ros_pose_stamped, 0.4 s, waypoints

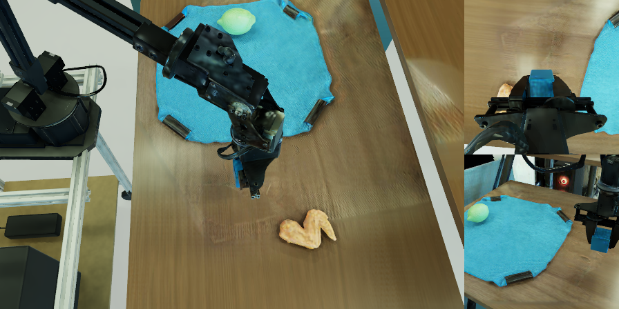R 304 -142 71, 2 -2 -100, -15 99 -3, 28. Camera 285 -350 530, 0 45 -89, 100 -1 -1
pose: {position: {x: 0.3037, y: -0.1419, z: 0.0708}, orientation: {x: -0.075, y: 0.997, z: -0.013, w: 0.009}}
gripper: {position: 0.0281}

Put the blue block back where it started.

pose: {position: {x: 0.3003, y: -0.1940, z: 0.0564}, orientation: {x: -0.081, y: 0.997, z: -0.010, w: 0.002}}
gripper: {position: 0.0217}
